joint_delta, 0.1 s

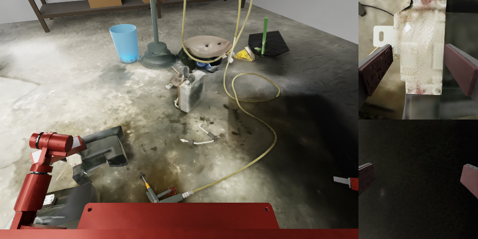R joints 94 -43 -65 -60 61 62 -41, 423 -736 102, 55 -3 -83, -5 -100 0, 94. L joints -101 -93 96 -103 17 92 -32, 523 484 131, 37 22 -90, 50 -86 -1, 58. Torso joints 40. Base. Camera 109 -1 815, 69 0 -73, 0 -100 0

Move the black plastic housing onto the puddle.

L484502500479496539522460 B500500500
